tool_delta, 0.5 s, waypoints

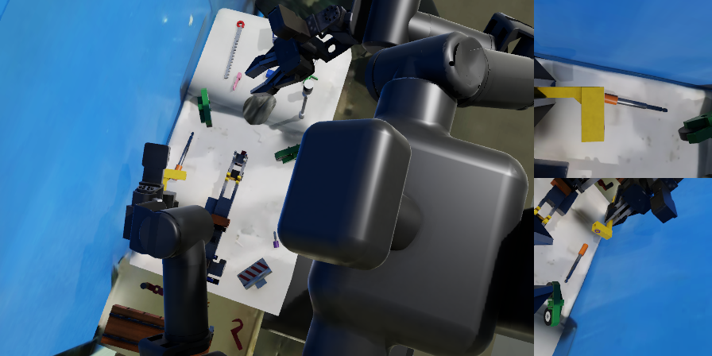R -22 911 378, -77 57 -29, -25 15 96, 38. L -234 1047 162, -5 95 30, 99 10 -13, 10. Camera 1150, 0 98 19, 100 0 0

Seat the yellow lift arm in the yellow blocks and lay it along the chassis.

R529413581554481481493 L541491433532565478490
